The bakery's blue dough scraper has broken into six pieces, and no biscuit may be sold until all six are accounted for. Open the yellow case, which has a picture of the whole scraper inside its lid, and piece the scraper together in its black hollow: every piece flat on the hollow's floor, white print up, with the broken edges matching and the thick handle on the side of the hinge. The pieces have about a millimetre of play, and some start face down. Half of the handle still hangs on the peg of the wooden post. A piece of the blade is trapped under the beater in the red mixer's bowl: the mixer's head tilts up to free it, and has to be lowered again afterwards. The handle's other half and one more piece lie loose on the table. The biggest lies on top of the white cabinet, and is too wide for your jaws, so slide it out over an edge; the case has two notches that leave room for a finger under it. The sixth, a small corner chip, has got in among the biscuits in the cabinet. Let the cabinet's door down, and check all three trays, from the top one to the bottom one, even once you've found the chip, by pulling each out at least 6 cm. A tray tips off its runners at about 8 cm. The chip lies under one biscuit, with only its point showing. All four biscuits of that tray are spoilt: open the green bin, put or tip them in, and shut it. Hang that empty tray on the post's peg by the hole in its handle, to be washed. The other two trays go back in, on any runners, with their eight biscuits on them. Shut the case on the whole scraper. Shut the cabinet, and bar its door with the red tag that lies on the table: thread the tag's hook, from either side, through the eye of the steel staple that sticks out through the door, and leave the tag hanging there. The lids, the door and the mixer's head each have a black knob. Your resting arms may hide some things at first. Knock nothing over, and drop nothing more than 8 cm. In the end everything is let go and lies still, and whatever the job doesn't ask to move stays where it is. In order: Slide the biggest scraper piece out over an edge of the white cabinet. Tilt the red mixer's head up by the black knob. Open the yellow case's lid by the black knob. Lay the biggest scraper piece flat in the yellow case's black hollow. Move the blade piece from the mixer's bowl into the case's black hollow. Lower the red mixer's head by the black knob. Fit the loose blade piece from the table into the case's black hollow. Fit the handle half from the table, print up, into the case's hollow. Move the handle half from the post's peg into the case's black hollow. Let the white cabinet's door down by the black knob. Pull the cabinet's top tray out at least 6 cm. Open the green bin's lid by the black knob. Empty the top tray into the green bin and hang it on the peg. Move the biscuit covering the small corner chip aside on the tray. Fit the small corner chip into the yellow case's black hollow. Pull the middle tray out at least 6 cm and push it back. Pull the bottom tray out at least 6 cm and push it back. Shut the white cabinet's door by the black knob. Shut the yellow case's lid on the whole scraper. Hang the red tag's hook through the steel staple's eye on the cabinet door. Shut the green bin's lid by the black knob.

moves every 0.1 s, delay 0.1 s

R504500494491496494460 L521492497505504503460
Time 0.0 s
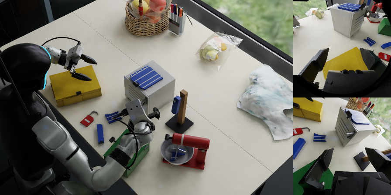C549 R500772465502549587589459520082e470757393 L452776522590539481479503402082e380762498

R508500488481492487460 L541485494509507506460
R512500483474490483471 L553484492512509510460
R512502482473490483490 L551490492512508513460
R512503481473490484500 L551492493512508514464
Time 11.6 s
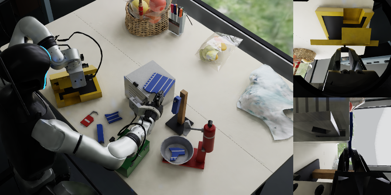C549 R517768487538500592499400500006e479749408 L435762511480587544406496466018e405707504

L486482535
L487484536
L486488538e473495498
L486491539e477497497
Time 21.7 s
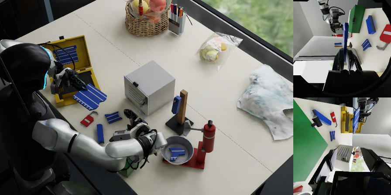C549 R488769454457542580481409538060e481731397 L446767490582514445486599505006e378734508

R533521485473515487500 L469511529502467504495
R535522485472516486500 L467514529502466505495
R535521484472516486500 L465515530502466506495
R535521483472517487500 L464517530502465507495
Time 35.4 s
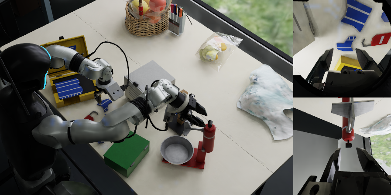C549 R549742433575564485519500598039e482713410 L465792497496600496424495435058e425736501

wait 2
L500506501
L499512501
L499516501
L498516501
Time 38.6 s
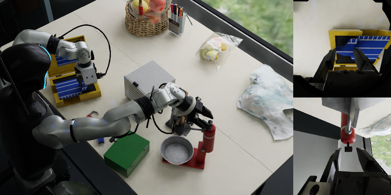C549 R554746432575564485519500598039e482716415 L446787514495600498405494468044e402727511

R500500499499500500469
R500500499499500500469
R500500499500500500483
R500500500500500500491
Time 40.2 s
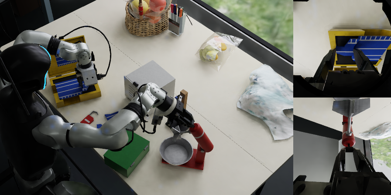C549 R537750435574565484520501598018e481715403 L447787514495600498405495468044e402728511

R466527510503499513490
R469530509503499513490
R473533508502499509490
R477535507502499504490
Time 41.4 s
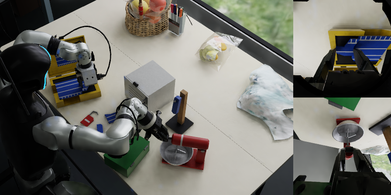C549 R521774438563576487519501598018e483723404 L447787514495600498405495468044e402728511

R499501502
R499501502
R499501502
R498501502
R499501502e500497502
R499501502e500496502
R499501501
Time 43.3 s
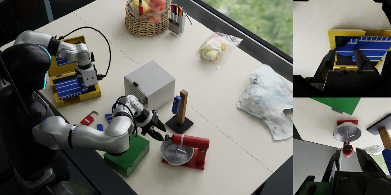C549 R518772439563576487519501598035e482721404 L446788514496600498406495467044e402728511

R501498501 L500501498
R500498501
hold
hold
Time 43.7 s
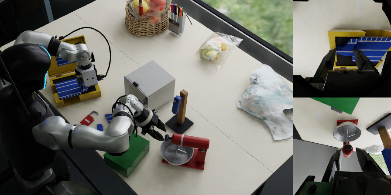C549 R518771439563576487519501598035e482721404 L447788514496600498406495468044e402728511

hold
hold
hold
L500500500500499499514
L500500500500499499509
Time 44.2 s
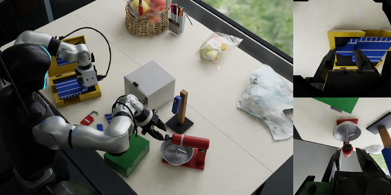C549 R518771439564576487519500598035e482721404 L447788513496600498405495468047e402729511

L500500500500499500505
hold
hold
hold
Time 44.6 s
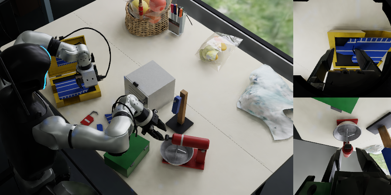C549 R518771439564576487519500598035e482721404 L446788513496600498406496467053e402728511

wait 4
L503489497501505499500
L506478493501510499500
L512483483502522499500
L516494476503530499500
L518502473505534499500
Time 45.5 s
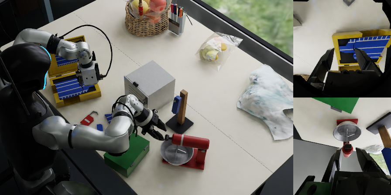C549 R518771439564576487519500598035e482721404 L451783508498600501401498487053e404726511

L518503474505535499500
L519503474505535499500
L519503474505535498500
L519503475505535498500
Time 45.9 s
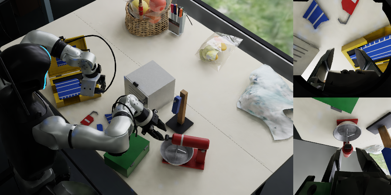C549 R518771439564576487519500598035e482721404 L457784497501600506405499530053e411727509

L519503475505535498500
L519503475505535499500
L519504476505534499500
L519504476505534498500
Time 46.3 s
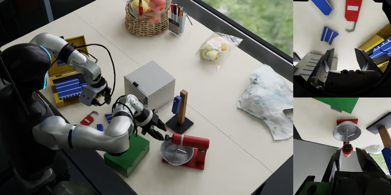C549 R518771439564576487519500598035e482721404 L464785487506599510426498567053e419727505

L519505477505534498500
L517513482504528499500
L515522489504521500500
L508517497503511500500
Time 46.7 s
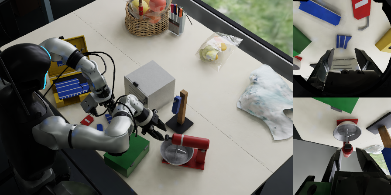C549 R518771439564576487519500598035e482721404 L471789478513599510454496589053e426729500

L502509503502504500500e502509498
L499503503e498505502
hold
hold
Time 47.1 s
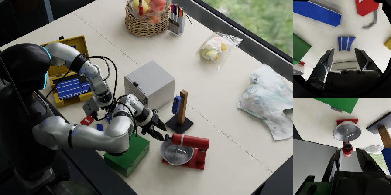C549 R518771439564576487519500598035e482721404 L471791479513599511458496590053e427731499

hold
hold
L501506502
L502512502
L502516503
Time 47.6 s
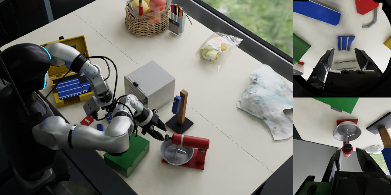C549 R518771439564576487519500598035e482721404 L472793479513598512457495590053e428732498

L501517503
L501512502
L500507501
L499504501
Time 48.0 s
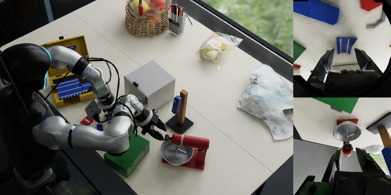C549 R518771439564576487519500598035e482721404 L473796480514598512457495590053e428734498

L498503500
L498503500
L499502499
L499502499500500501473
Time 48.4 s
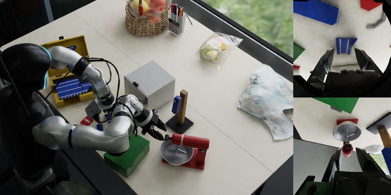C549 R518771439564576487519500598035e482721404 L472797480513598512458495590053e428734497

L500501500500500500473
L500500500500500500485
L500500500500500500490
L499500500500500500490
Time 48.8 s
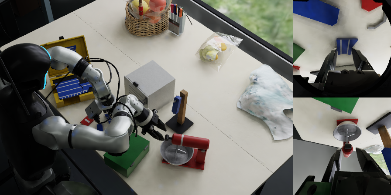C549 R518771439564576487519500598035e482721404 L472797480513598512458495590037e429734497

L499500500500500500490
hold
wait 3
R488503505496489504500 L497487504499495501490
R476507511493478507500 L494473507499490502490
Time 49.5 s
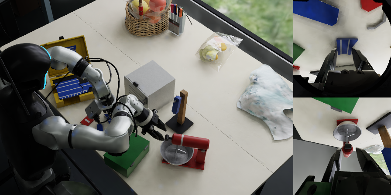C549 R517771439563576488517501599035e482720404 L472797481512598512456494590037e427733498

R466510514490470510500 L488470512497479503490
R463512514489468511500 L484476514496472504490
R463512514489468511500 L481483518496467505490
R462513513488468511500 L482485518497465504490
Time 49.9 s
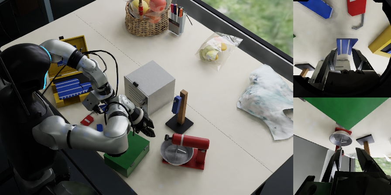C549 R507773445557582502479512597035e482719403 L466788488503599513431493572037e422730503

R462514512488468511500 L483488519497464503490
R461514513488467512500 L484490520498464503490
R461513513488468512500 L485492521498464502490
R461513512488468512500 L486492521499464502490
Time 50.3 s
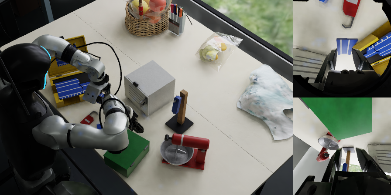C549 R494776451543589512441518579035e482717406 L460785497494599511407490536037e417728506

R461513510488468511500 L486493521500464501490
R463513510488469511500 L487494520500464501490
R463512510488469511500 L487495520500464501490
R464511510488470511500 L488496520500464500490e496491501
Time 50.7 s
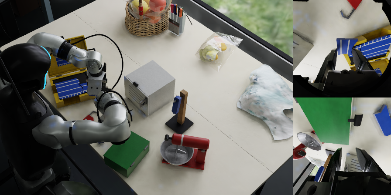C549 R481780456526596514413517547035e482717413 L455783505487599507401488493037e414727508

R465510510488470511500 L489496520501463500490e498491500
R465510510489470511500 L488497521502462501490
R466510510489470510500 L488499520501463501490
R467511510489470510500 L490497520502463500490
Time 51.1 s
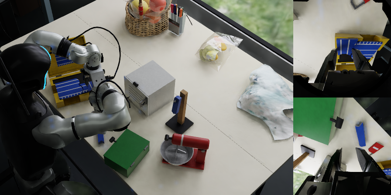C549 R469783461509599508401508510035e481718425 L450783512483599502413486452037e413726508

R474518508491476508500e493520529 L491497519502463500490
R482525505493483506500e495527522 L492497517502462500490
R491519502496491503500 L492498515502463500490
R498507502498496501500 L492498514503463501490
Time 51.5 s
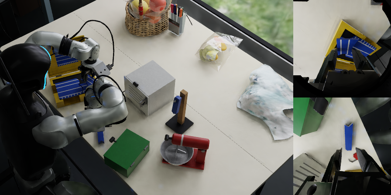C549 R461790465500600502401500484035e479723433 L447783518482598496443486419037e414727508

L493498513503463501490
R498501498 L493498512503462501490
R497501498 L492497511504462501490
R497502498 L492497510504463501490
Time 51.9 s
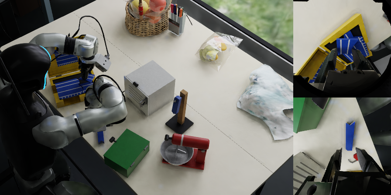C549 R462790465501600501401501483035e479724434 L444782522483598491483488402037e417728506

R498501498 L492498509505463501490
R498501498 L493499508505462501490
R499501498 L494509506504471501490
L496517505504480501490
